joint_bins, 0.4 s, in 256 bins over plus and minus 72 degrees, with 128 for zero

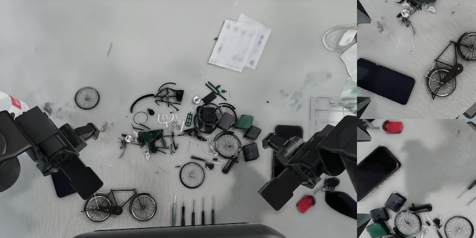R joints -115 -63 168 -140 13 32 38, 210 -280 89, 0 0 -100, 72 69 0, 106. L joints -43 71 -87 -134 -37 21 -71, 235 217 89, -2 0 -100, -66 75 1, 107. Camera 153 4 854, 21 -4 -98, -1 -100 4

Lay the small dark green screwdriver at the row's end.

128 128 128 128 128 128 128 254 128 130 129 129 130 128 130 255
